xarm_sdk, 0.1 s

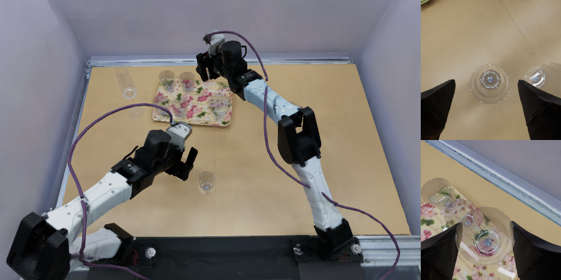R 616 50 153, 76 57 -31, 60 -80 0, 61. L 262 133 114, 64 -41 -65, -54 -84 0, 83. Camera -160 36 972, 49 0 -87, -2 -100 -1
right.set_servo_cartesian([615.7, 49.5, 152.8, -179.4, -72.2, 36.4])
right.set_gripper_position(626)
left.set_servo_cartesian([261.5, 133.0, 114.2, -179.9, -49.4, -33.1])
left.set_gripper_position(846)

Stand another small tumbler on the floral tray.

right.set_servo_cartesian([617.5, 56.6, 156.9, -179.6, -74.6, 37.2])
right.set_gripper_position(523)
left.set_servo_cartesian([261.4, 130.8, 114.8, -180.8, -50.1, -32.7])
